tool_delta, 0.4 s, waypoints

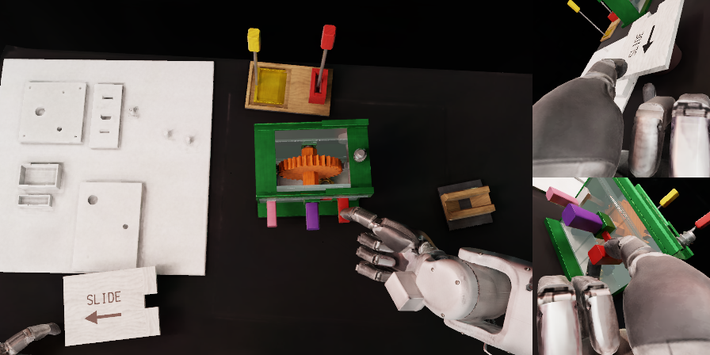R 120 876 155, -90 1 44, -1 -100 1, 14, tips -40 -86 194, -37 -105 194, -20 -78 101, 0 -78 92, 18 -85 81. L -327 893 -24, 90 3 44, -1 100 -4, 32, tips -49 78 196, -46 118 196, -20 76 99, 0 77 93, 18 84 83. Camera 965, 0 97 24, 100 0 0

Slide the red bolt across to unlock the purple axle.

R493500487500500500522t499503501i499498501 L503420505501499500502t500501500
